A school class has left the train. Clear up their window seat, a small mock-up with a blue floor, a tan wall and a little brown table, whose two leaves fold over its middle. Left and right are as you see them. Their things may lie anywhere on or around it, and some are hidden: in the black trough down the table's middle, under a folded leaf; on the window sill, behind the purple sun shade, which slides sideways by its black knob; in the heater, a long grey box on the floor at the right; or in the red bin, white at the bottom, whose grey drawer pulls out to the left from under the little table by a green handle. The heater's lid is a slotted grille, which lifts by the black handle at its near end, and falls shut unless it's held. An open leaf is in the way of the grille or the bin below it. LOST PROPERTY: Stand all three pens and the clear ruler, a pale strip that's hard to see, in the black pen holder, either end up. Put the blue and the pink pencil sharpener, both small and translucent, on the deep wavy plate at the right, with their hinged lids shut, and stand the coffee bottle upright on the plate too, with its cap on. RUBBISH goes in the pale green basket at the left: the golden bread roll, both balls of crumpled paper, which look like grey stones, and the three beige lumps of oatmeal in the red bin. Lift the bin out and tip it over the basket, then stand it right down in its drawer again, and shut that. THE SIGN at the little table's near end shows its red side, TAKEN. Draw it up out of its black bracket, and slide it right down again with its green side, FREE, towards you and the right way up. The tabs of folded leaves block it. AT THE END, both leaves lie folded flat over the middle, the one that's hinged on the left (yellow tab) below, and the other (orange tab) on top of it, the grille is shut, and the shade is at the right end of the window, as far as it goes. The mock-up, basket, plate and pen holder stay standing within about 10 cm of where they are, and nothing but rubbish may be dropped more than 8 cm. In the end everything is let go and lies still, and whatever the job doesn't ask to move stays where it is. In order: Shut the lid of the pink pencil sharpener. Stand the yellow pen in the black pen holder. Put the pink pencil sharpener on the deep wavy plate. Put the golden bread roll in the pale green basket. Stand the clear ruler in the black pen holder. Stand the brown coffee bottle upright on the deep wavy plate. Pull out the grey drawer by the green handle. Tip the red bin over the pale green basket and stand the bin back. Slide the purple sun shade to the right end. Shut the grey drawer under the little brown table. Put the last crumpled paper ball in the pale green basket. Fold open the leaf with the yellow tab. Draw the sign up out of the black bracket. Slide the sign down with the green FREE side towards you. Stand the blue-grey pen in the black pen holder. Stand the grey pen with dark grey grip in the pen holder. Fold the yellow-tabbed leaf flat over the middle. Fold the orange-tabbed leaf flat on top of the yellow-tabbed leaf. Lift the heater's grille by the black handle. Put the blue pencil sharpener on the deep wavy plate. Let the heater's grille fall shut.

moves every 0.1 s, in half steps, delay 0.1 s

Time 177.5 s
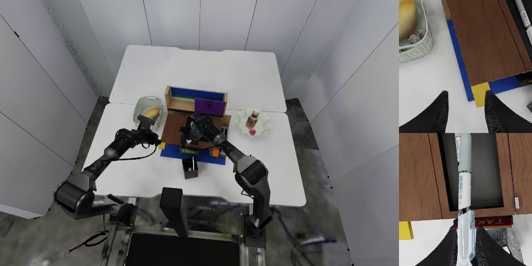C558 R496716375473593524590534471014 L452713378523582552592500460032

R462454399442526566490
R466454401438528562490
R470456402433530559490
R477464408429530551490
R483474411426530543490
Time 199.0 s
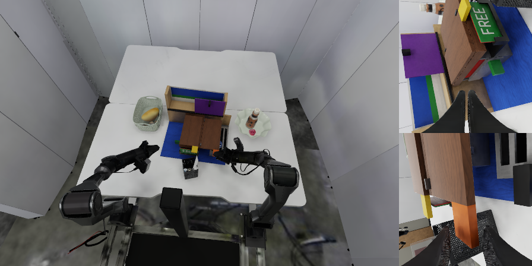C558 R528737364418549528547587484027 L456719366572538558471592475000

R497486506504502496493 L478490496506494497500
R495466509507500493493 L492496497
R485440510514510479490
R477420510521516464493
R469418511523522452494
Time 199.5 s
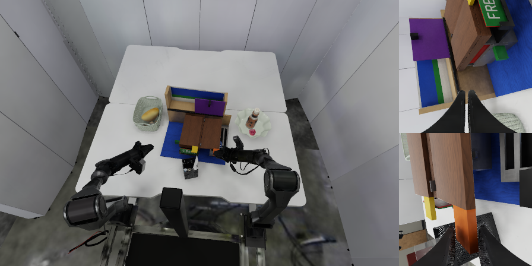C558 R527733365423555532554583487017 L451717366569534563475594476000

R467426511523524448500
R469440511521520450500
R471448513519516452500
R469454511520510456500
R467456513522508460500
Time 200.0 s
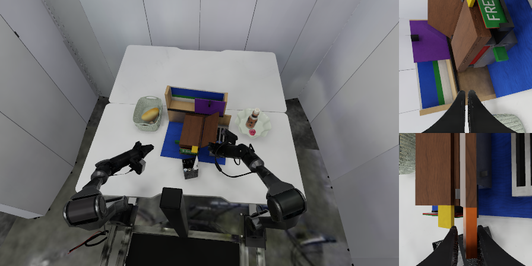C558 R520722366450574545579560490013 L451717365570534563475594477000

R461456514530502461506
R455456516536498460506
R449462517546492455505
R443464518553488451500
R440468520559484442500
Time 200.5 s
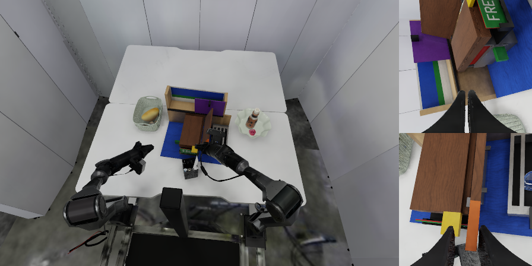C558 R513717367475576559595530501019 L451717365570534563474594477000

R436472520560484434500
R436482520555482426500
R435490518549482421500
R435504516536476418500
R435516514524470415500
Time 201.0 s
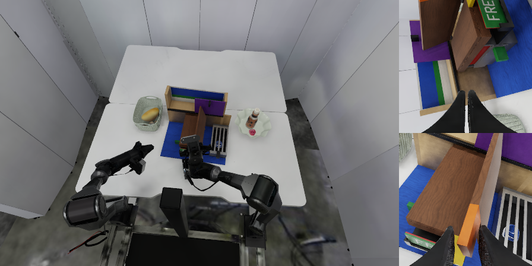C558 R501716371500558581596476517020 L451717365570534563474594477000

R441528512512460414505
R443538510504454413505
R452544503498450414500
R458548498493450412500
R465546491488458419500
